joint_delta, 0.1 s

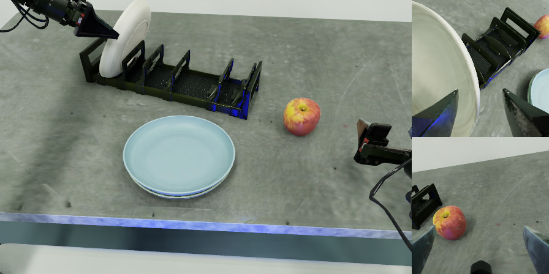R joints 7 0 0 -12 0 11, 237 -271 128, 96 13 -25, 8 -98 -20, 88. L joints 5 113 94 -52 51 52, 445 211 162, 26 -75 -60, -85 -47 23, 44. Camera -150 2 474, 71 2 -70, 5 -100 2

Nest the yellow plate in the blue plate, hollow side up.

L491504489522489481501
